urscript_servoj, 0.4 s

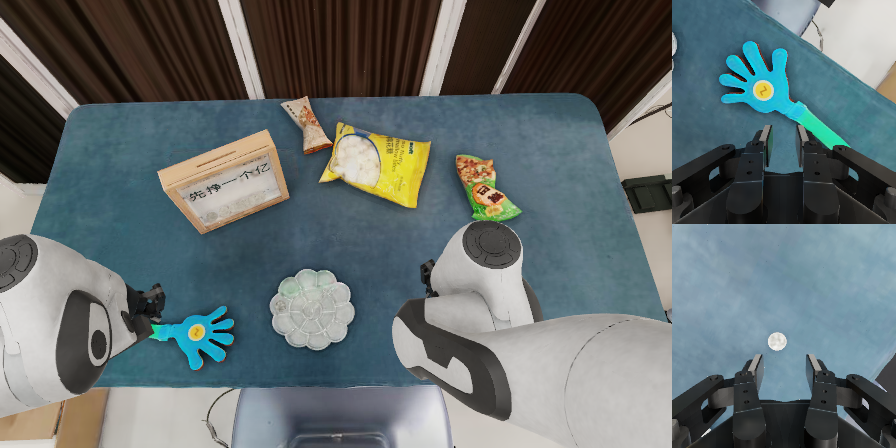R joints 8 2 -1 -158 -1 159 23, 387 -204 82, 0 -1 -100, -87 -50 1, 40. L joints 17 -19 -5 -163 -3 144 118, 350 324 164, 1 0 -100, -52 85 -1, 22. Camera 210 -23 892, 39 2 -92, -1 -100 -2
servoj([0.1333, 0.0269, -0.0178, -2.7572, -0.0121, 2.7799, 0.3955]) # right
rq_move(136) # right
servoj([0.2907, -0.3372, -0.0922, -2.8476, -0.0572, 2.5213, 2.0592]) # left
rq_move(189) # left

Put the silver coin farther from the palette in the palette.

servoj([0.1331, 0.1481, -0.0088, -2.7190, 0.0188, 2.8648, 0.3315]) # right
rq_move(135) # right
servoj([0.2948, -0.3395, -0.0830, -2.8395, -0.0513, 2.5096, 2.0688]) # left
